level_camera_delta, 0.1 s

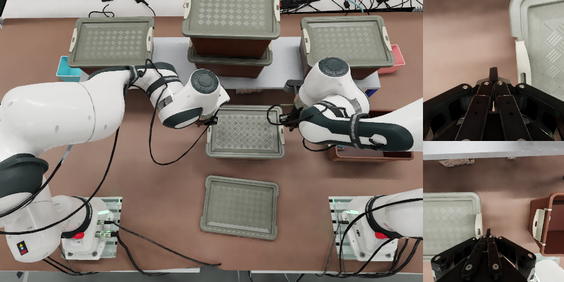R 275 879 349, -2 100 -5, 100 2 -4, 0. L -69 881 370, -11 99 9, 98 13 -17, 0. Camera 1036, -2 95 32, 100 3 0

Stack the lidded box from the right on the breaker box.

R518487502506499524515 L486487486522559514499
